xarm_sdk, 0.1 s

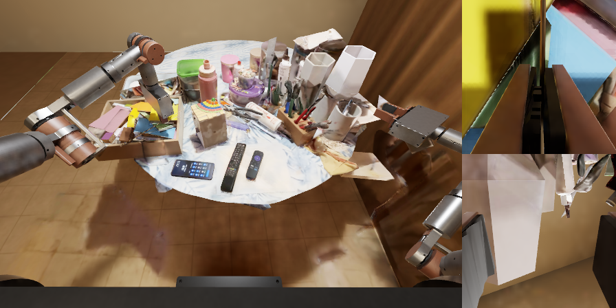R 676 -513 222, 81 57 -14, -57 82 0, 43. L 744 264 114, 0 0 -100, -76 -65 0, 2. Base. Head 0 54. Camera 153 1 662, 61 -1 -80, 0 -100 1
right.set_servo_cartesian([675.9, -513.2, 222.3, 179.7, 82.0, -145.4])
right.set_gripper_position(507)
left.set_servo_cartesian([744.4, 264.0, 113.6, 179.9, 0.4, -49.5])
left.set_gripper_position(25)
base.move(0.0, 0.0, 0.0)
head.move(0.0, 54.3)

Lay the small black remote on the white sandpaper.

right.set_servo_cartesian([676.0, -513.3, 222.5, 179.7, 82.0, -145.4])
right.set_gripper_position(486)
left.set_servo_cartesian([742.9, 266.5, 117.8, 180.0, 0.5, -49.6])
left.set_gripper_position(4)
head.move(0.0, 54.2)
